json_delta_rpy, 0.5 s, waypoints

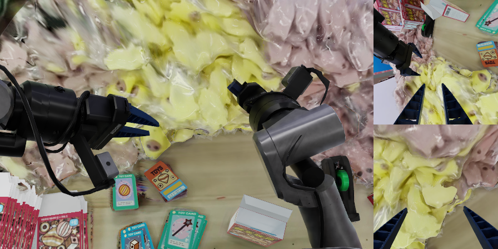R 507 -150 207, 67 2 -75, -50 -74 -46, 99. L 405 75 308, 9 -78 -62, -18 60 -78, 29. Camera 137 14 906, 41 -2 -91, -4 -100 0

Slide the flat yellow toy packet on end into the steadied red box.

{"right": {"position": {"x": 40.3, "y": -11.8, "z": -40.1}, "rotation": {"roll": 4.2, "pitch": 13.4, "yaw": -2.5}}, "left": {"position": {"x": 0.0, "y": 0.1, "z": -0.1}}}
